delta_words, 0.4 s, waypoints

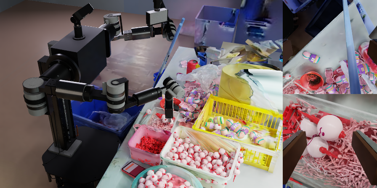R 165 1180 1485, 9 97 23, -7 24 -97, 44. L 106 911 2055, 2 100 1, 88 -2 47, 74. Camera 1271, 0 56 83, 100 0 0

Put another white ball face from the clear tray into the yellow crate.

R right 3 down 30 away 7 tipaway 0 close 1
